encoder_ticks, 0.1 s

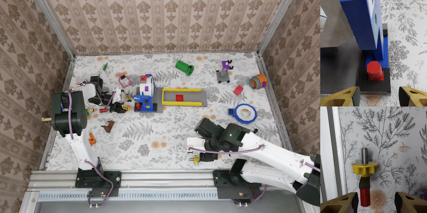R joints 55 54 41 -61 -6 -33, 93 -148 101, 7 27 -96, 100 -5 5, 36. L joints 5 113 68 -44 60 97, 351 184 68, 5 -87 -50, -99 0 -11, 38. Camera -158 1 948, 49 3 -87, 0 -100 -3
2670,2666,2515,1349,1979,1677,36,2102,3336,2827,1547,2731,3148,38

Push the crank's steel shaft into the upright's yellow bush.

2671,2667,2506,1307,1974,1668,37,2102,3336,2827,1547,2731,3148,38
